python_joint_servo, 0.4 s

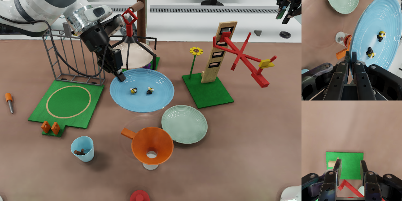R joints -47 1 47 -101 -1 102 78, 569 -522 382, -1 0 -100, -97 -25 1, 30. L joints -11 5 -27 -118 -45 112 23, 341 80 286, -46 -52 -72, -43 -58 69, 3. Camera -134 6 728, 65 -4 -76, -2 -100 3
right.servo_j([-0.814, 0.014, 0.816, -1.761, -0.026, 1.778, 1.362])
right.gripper.move(0.030)
left.servo_j([-0.188, 0.085, -0.466, -2.062, -0.781, 1.951, 0.402])
left.gripper.move(0.003)

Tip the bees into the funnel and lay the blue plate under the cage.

left.servo_j([-0.176, 0.071, -0.456, -2.183, -0.826, 1.988, 0.580])
left.gripper.move(0.000)
